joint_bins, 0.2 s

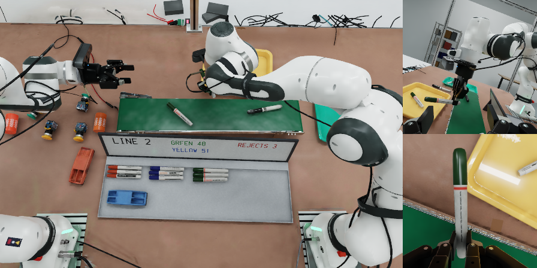R joints 24 39 18 -85 -12 121 25, 548 -75 128, -2 2 -100, 36 -93 -3, 17. L joints -9 25 7 -120 -93 89 125, 546 229 258, 0 -100 0, -94 0 34, 76. Camera 7 3 1092, 34 -3 -94, -1 -100 3

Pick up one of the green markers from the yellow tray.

135 131 135 131 122 126 109 0 128 128 128 128 128 128 128 218
